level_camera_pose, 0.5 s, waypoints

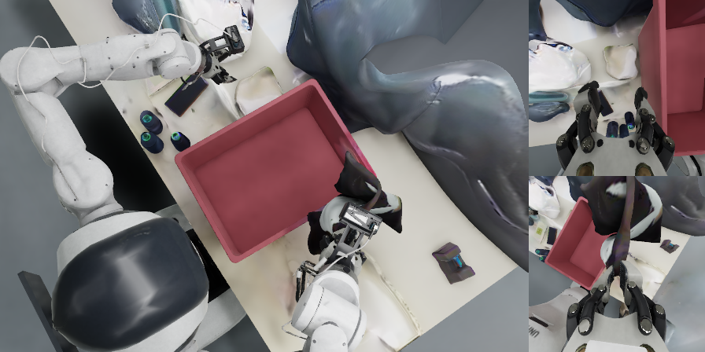R 162 880 14, 28 78 56, 89 2 -46, 9. L -117 1157 493, 49 85 21, 38 1 -93, 59. Camera 1477, -1 99 15, 100 1 0
R541720254528578556589502454009 L471789373549585521538501407059

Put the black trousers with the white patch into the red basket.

R510723277517577562596501472000 L471789373549585521538501407060
